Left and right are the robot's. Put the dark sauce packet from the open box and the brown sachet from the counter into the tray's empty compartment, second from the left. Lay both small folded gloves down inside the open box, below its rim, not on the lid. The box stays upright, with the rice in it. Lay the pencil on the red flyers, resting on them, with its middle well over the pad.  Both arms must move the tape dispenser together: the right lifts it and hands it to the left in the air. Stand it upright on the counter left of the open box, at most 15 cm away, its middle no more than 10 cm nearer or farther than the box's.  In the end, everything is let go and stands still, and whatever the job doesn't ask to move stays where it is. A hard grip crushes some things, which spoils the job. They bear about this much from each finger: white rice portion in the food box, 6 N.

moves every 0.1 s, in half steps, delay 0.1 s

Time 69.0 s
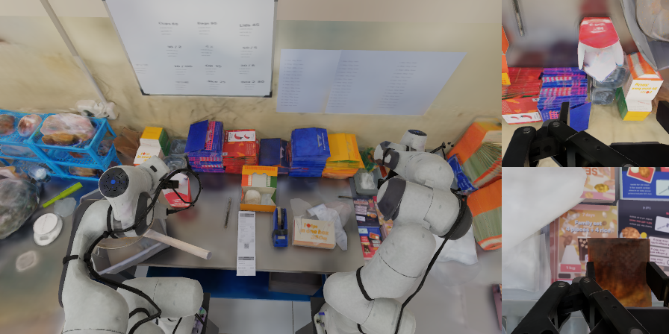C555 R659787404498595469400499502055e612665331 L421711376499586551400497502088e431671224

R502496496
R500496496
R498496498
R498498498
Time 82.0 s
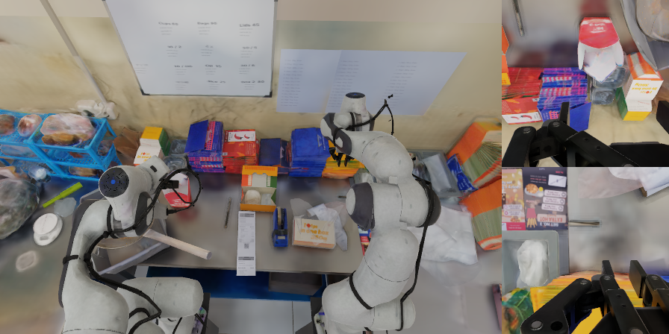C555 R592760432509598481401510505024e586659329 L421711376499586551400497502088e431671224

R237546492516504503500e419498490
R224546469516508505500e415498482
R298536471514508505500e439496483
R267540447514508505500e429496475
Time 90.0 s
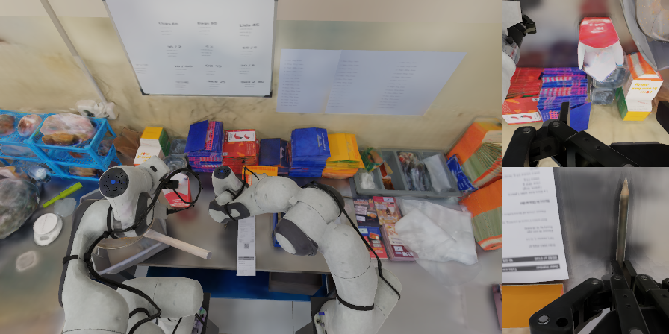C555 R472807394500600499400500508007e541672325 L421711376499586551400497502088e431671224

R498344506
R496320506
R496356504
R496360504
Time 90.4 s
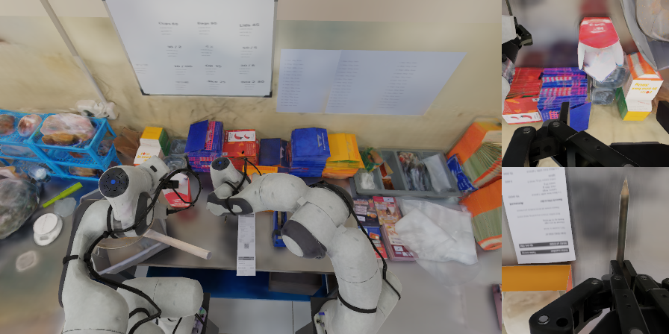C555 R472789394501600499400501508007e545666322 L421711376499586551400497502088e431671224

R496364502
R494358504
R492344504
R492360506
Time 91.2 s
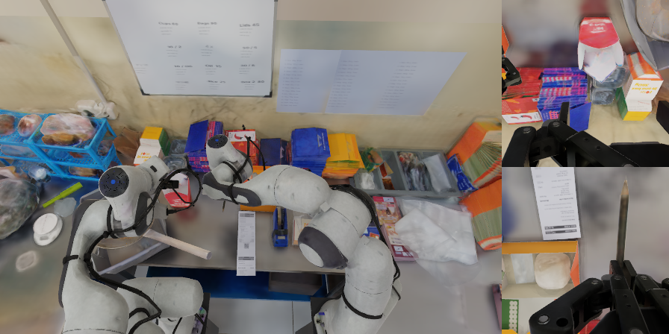C555 R473762394501600499400501508007e553657314 L421711376499586551400497502088e431671224

R492472504
R492472504
R492472504
R494476502
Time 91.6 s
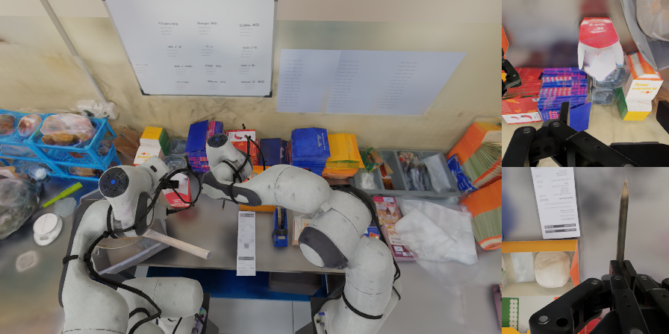C555 R472761395500600499400500508007e553657314 L421711376499586551400497502088e431671224

R496484498
R498492496
R500500496
R500502496
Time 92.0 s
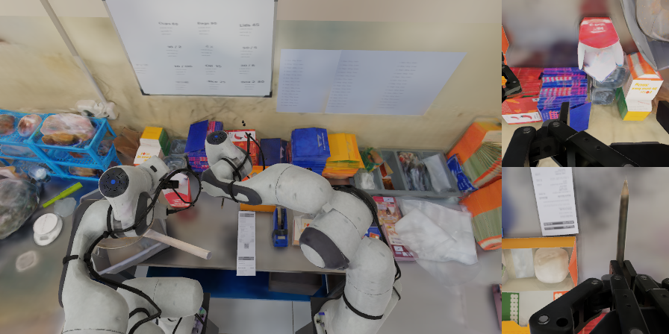C555 R472758395500600500400500508007e553657314 L421711376499586551400497502088e431671224

R500504496
R500504496
R500504496
R500504496
R500504496
R500504496
R500504498
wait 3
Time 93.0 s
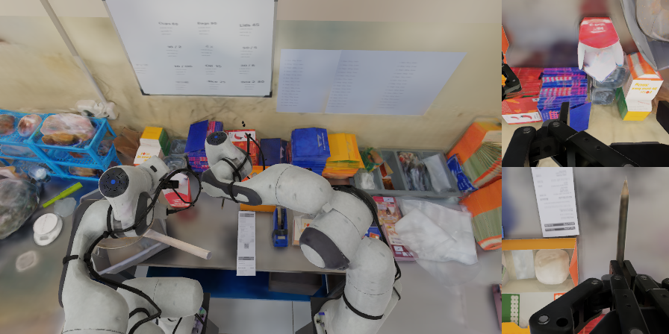C555 R473759395500600499400501508007e554656314 L421711376499586551400497502088e431671224

hold
R504500504e502500500
R523504515e508498504
R552512532500498500493e518494505
R591518554500496502493e530490509
R631526572502494502493e545486510
R668530580502492502493e558482509
R700534577502492502493e570476505
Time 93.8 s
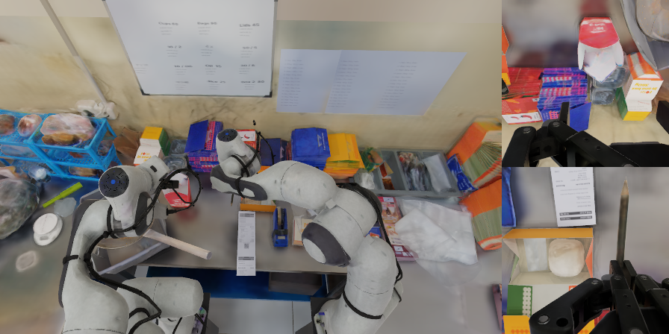C555 R487763404501600499400501506007e558656316 L421711376499586551400497502088e431671224

R725536566500490502493e578474498
R745540553502488504493e582472490
R762542532502488504493e585470482
R773544509502488504493e587470472
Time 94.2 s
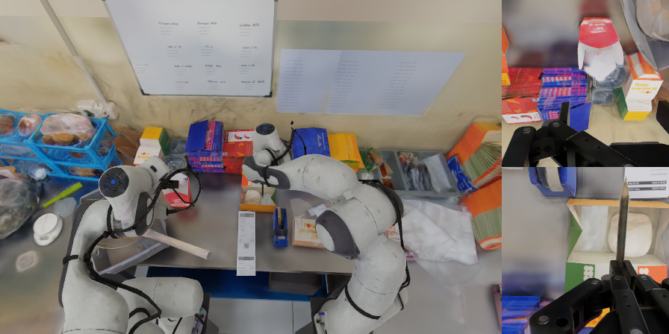C555 R523771415501600498400501500007e568653317 L421711376499586551400497502088e431671224

R780546483502488504493e584470464
R778546457502486504493e580470454
R771546431504486504493e576470446
R758544408504486504493e567472439
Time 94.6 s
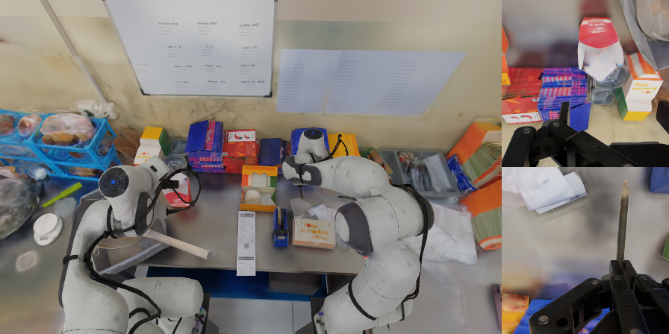C555 R568780412501600497400501494007e580650314 L421711376499586551400497502088e431671224

R741542385504486504493e559474433
R718538366504488502493e549474430
R691536355504488502493e539476426
R665532346506488502493e529478427
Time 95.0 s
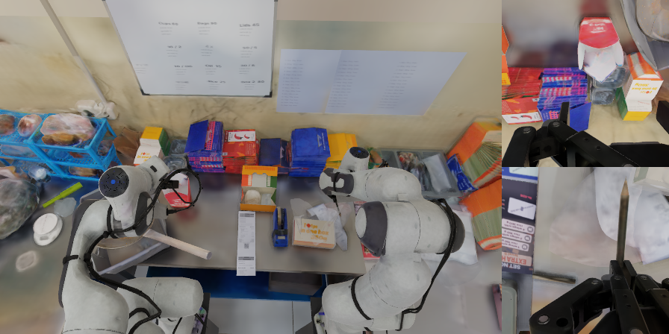C555 R605788394500600497401500487007e590647308 L421711376499586551400497502088e431671224

R639528345506488502493e519480427
R615524348506488502493e511482429
R593518356506490500493e503484434
R574514368506492500493e497486438
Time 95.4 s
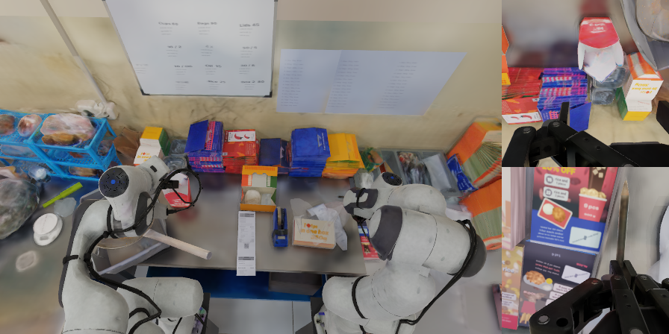C555 R626795371499600497402499481007e594645300 L421711376499586551400497502088e431671224

R557510385506492500493e493488444
R544504404506494500493e490490452
R531500428506494498493e488492461
R518494455506496498493e487494469
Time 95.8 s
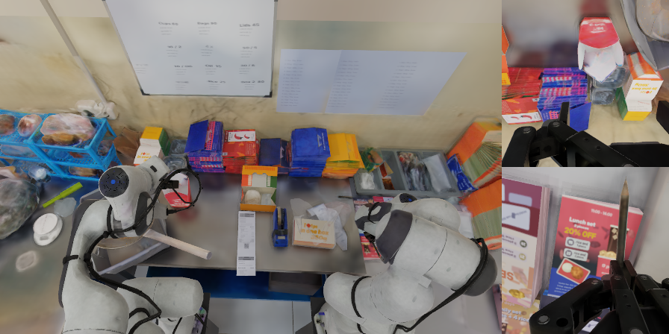C555 R634798354499600497402498478007e595644295 L421711376499586551400497502088e431671224

R507490482506498498493e487496477
R504488498506498498493
R502486504
R504488506
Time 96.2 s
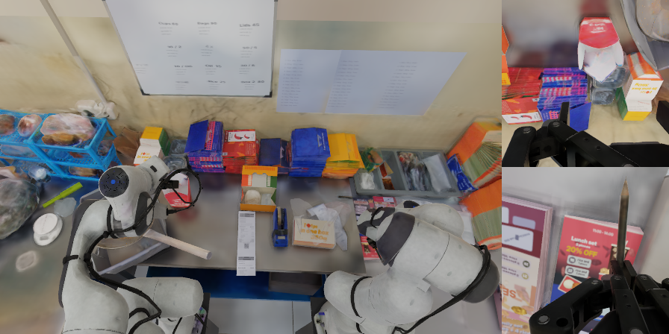C555 R635798351499600497403498477007e594644293 L421711376499586551400497502088e431671224

R504488506
R504488506
R502488504
R502492500
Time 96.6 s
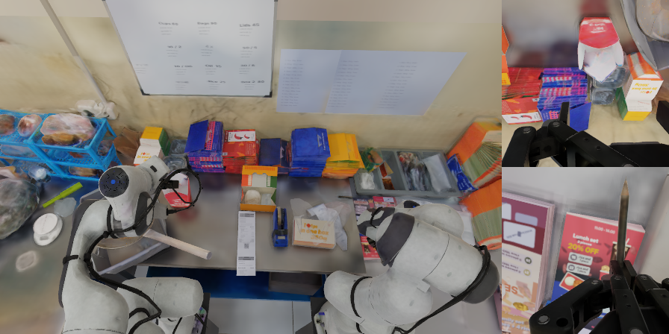C555 R635798351500600499403499477007e594644292 L421711376499586551400497502088e431671224

R500494498
hold
hold
hold
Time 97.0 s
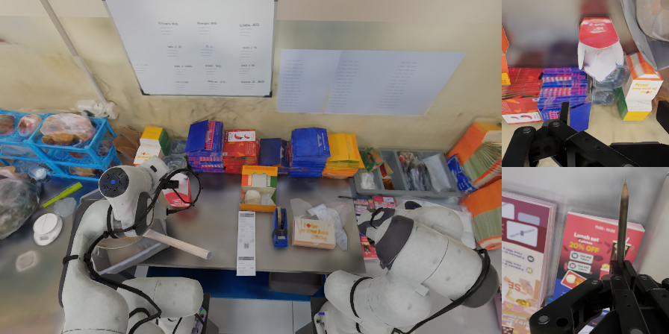C555 R635797351500600500403500477007e593643291 L421711376499586551400497502088e431671224

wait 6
R507514520
R514526539
R516544549
R518558551
R516564547
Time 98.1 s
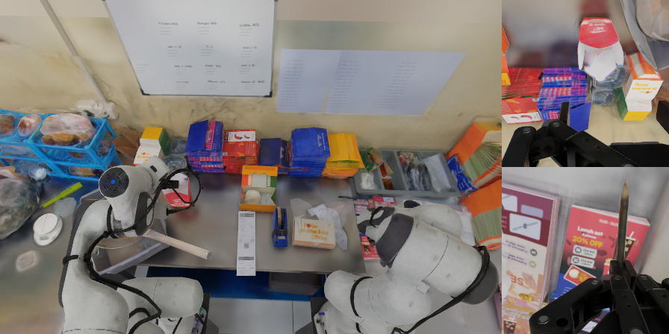C555 R636798355501600502403501476007e595644295 L421711376499586551400497502088e431671224

R512566535496504502493
R509560526496504502493
R505552520
R503542516
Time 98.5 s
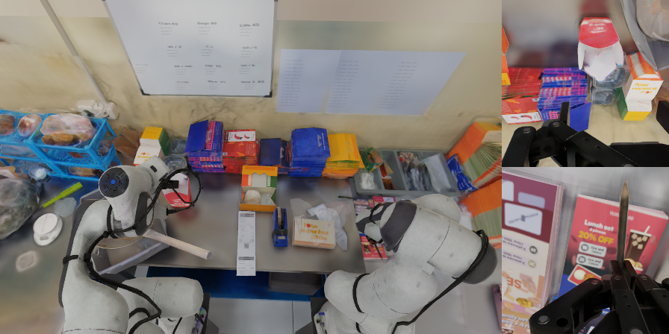C555 R637805357500600501403501477007e601647303 L421711376499586551400497502088e431671224

R503536516
R501532516
R501532514
R501534514
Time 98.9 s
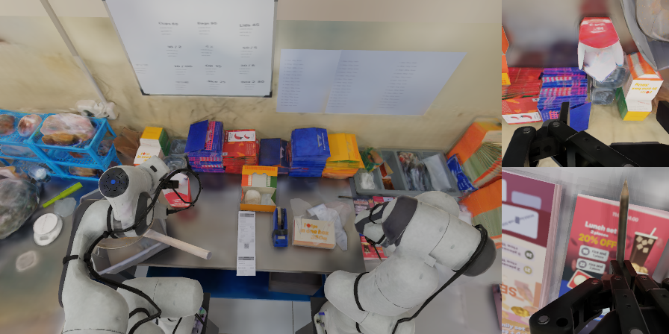C555 R637808357500600501403500477007e603649307 L421711376499586551400497502088e431671224

R501530514
R501524514
R503520514
R503516514
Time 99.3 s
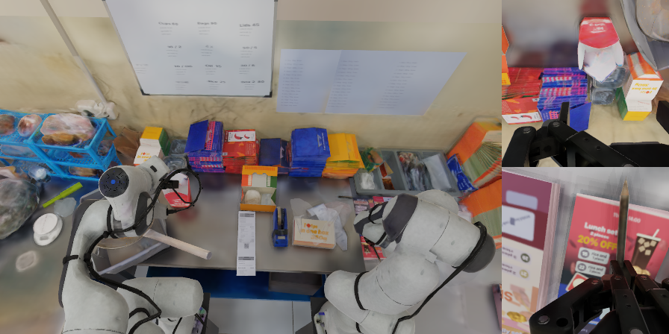C555 R637810357500600501403500477007e604650308 L421711376499586551400497502088e431671224

R501514512
R501516512
R500514510
R498512508
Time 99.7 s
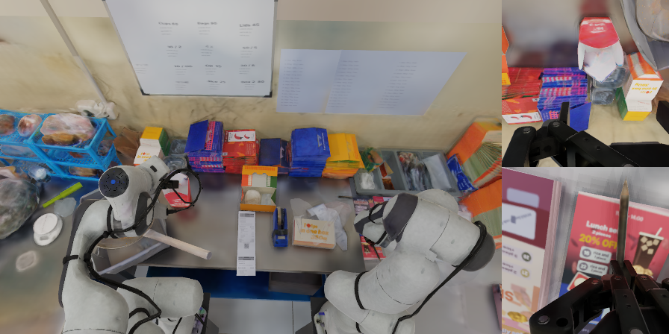C555 R638811358500600500403500477007e605650309 L421711376499586551400497502088e431671224

R498508506
R498502504
hold
hold
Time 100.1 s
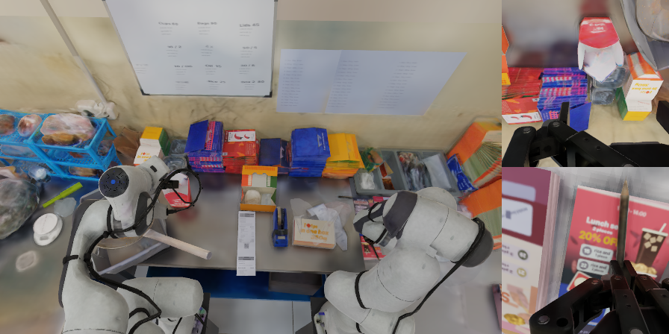C555 R637812359500600500402500478007e606651311 L421711376499586551400497502088e431671224

R502498496
R502498496
R502498496
R502498496
R502498496
R502498496
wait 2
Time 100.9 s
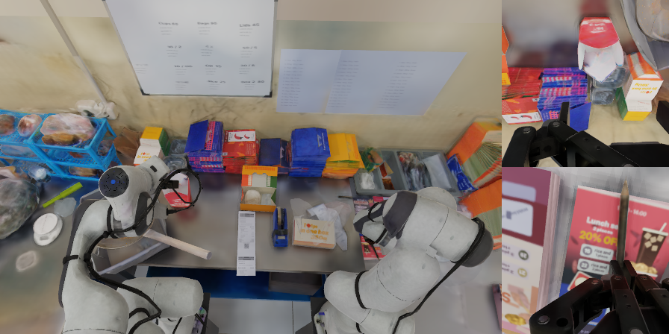C555 R638812359500600500402500478007e606651311 L421711376499586551400497502088e431671224

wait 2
R498498498500498500514
R498498498500498500513
R498498498500498500513
R498498496
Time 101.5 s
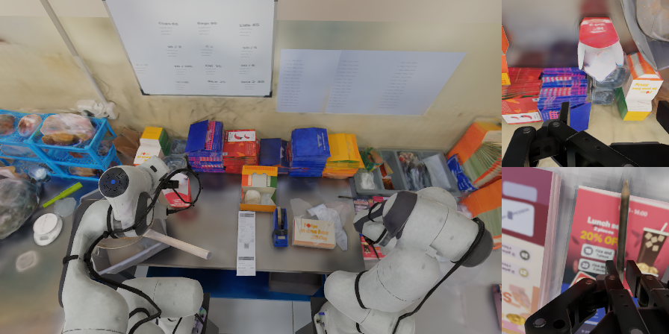C555 R638812359500600500402500478020e606651311 L421711376499586551400497502088e431671224

R498498496
R498498496
hold
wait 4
R500478498
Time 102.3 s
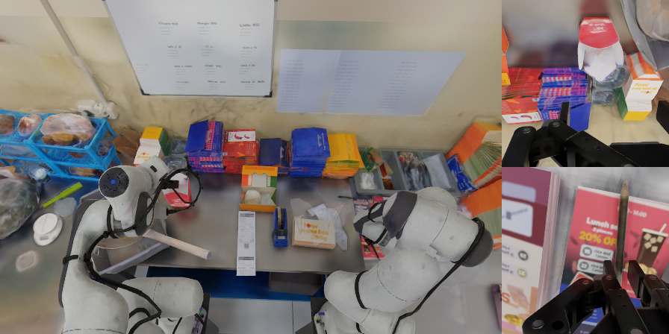C555 R638812359500600500402500478020e605651311 L421711376499586551400497502088e431671224

R500458498
R500436498500500500509
R500418498500500500509
R500422498500500500522
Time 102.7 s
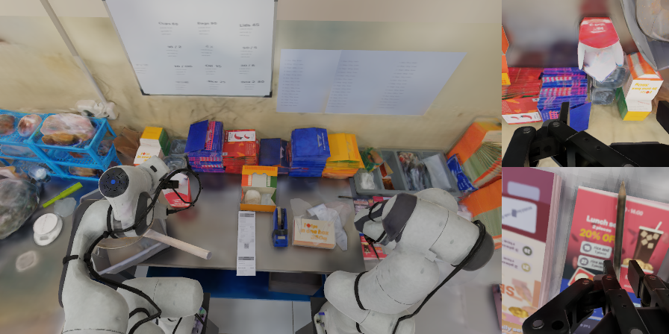C555 R638807360500600500403499478029e603649307 L421711376499586551400497502088e431671224

R500434496500500500514
R500450494500500500528
R500462494498500500517
R502468496498500500529
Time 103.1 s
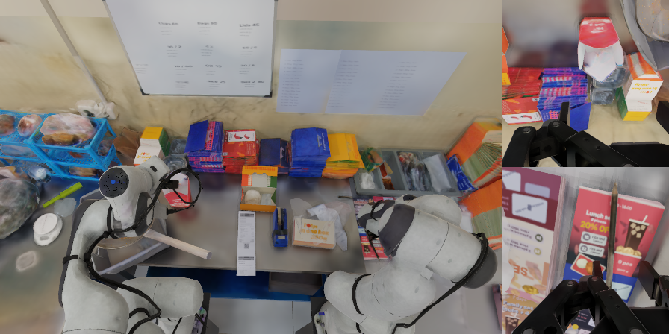C555 R637799359500600500403500478055e597645299 L421711376499586551400497502088e431671224

R504468498498500500517
R504470498498500500525
R504470498498500500513
R506478500498500498511
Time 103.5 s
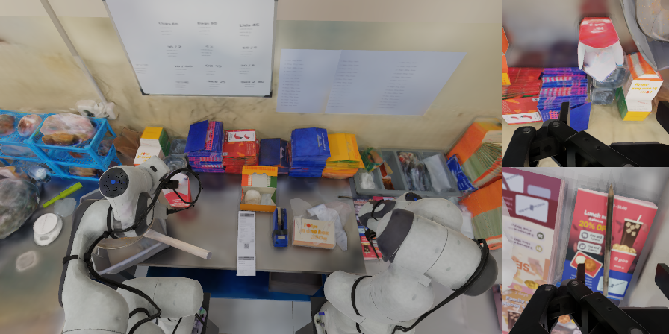C555 R637795359499600500403499477083e595644295 L421711376499586551400497502088e431671224

R506484500
R506490498
R506492498
R506494498
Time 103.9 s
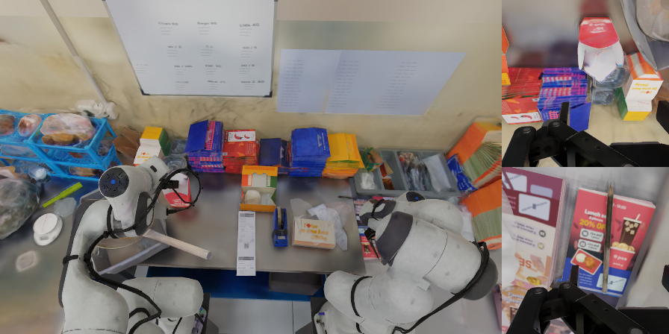C555 R637794359499600500403499477083e594644294 L421711376499586551400497502088e431671224

R506492500
R506492500
R504494502
R504496502
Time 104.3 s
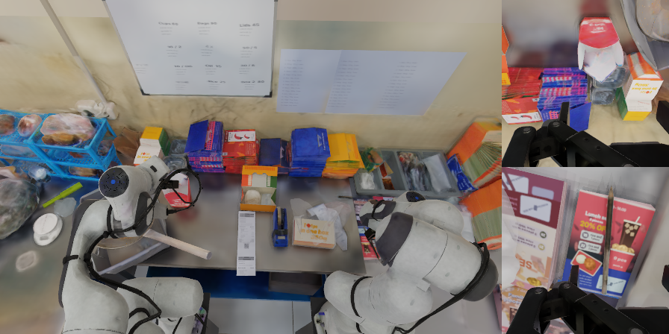C555 R637793359500600499403500476083e594644293 L421711376499586551400497502088e431671224

R502498504
hold
hold
R502502504
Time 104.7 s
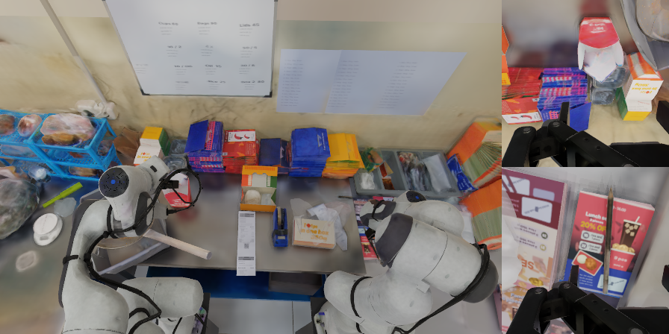C555 R637793359500600499403500478084e593644293 L421711376499586551400497502088e431671224

R502502504
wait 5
R496502502e502500504
R486500511e498500504
R471496523502502500500e494500502
R452492538502504498500e490500500
R428486551504504498500e484498497
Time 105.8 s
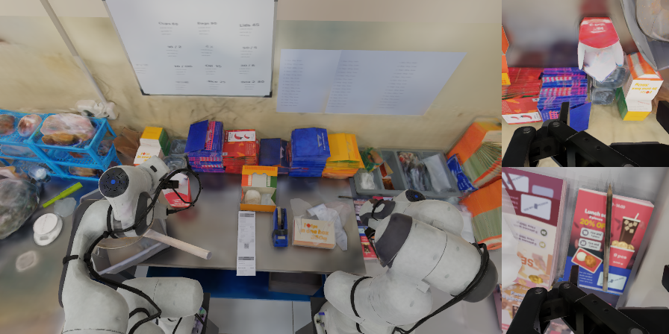C555 R635792361500600500402500479084e593644293 L421711376499586551400497502088e431671224

R409480562504506496500e478498493
R391474565506506496500e475496485
R377468566506508496500e471496477
R363462560508508496500e471494469
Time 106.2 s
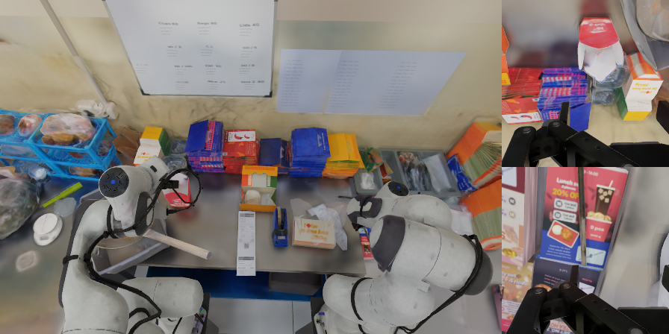C555 R621791371502600501402502482084e590644293 L421711376499586551400497502088e431671224

R350458553510508496500e470494461
R340456545512508497500e474494457
R331454534512510497500e478494453
R327454522512510499500e482494451
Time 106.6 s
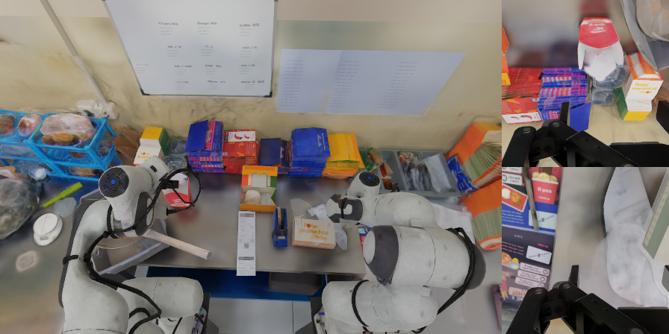C555 R597786380505600505401505487084e587643291 L421711376499586551400497502088e431671224

R324456508512510501500e488496451
R326456498512510503500e494496450
R331456486512510503500e498498452
R339458475512508503500e504498454
